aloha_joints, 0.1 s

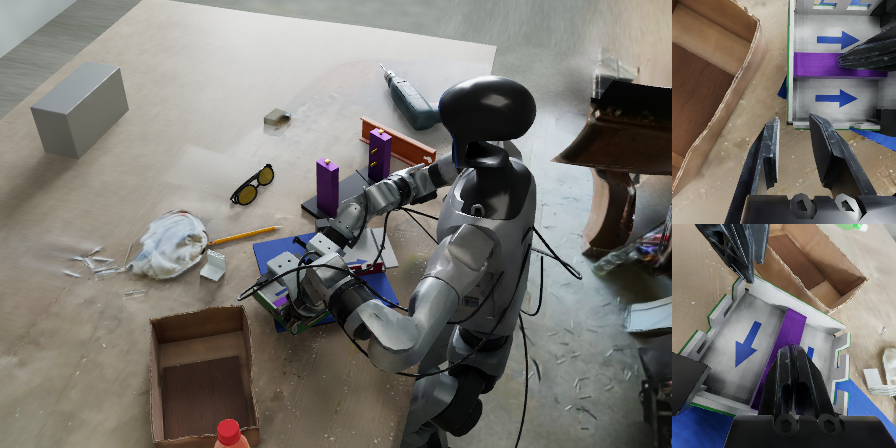R joints -56 -12 51 -8 14 52 20, 290 127 87, 35 73 -58, 92 -15 36, 0. L joints -31 89 -11 -22 -101 72 11, 260 204 105, 43 -23 -88, -46 -89 1, 23. Camera -112 938 1047, 28 -70 -66, -93 -38 0
[-0.547, 1.551, -0.198, -0.390, -1.767, 1.252, 0.185, 0.28, -0.979, -0.212, 0.894, -0.144, 0.237, 0.913, 0.346, 0.00]

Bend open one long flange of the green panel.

[-0.576, 1.524, -0.219, -0.372, -1.733, 1.263, 0.176, 0.27, -0.966, -0.216, 0.910, -0.145, 0.240, 0.916, 0.352, 0.00]
